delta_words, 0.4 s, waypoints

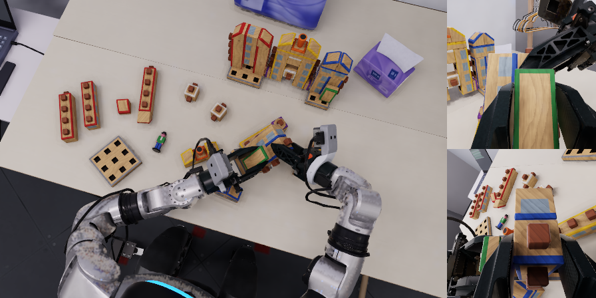R 121 698 217, -66 42 62, 69 66 29, 31. L 75 694 192, 90 -8 43, 43 -3 -90, 31. Camera 857, 0 96 29, 100 0 0

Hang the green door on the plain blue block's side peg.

R left 1 tipaway 0 close 31 L right 2 down 7 tipnear 1 tipleft 1 close 31
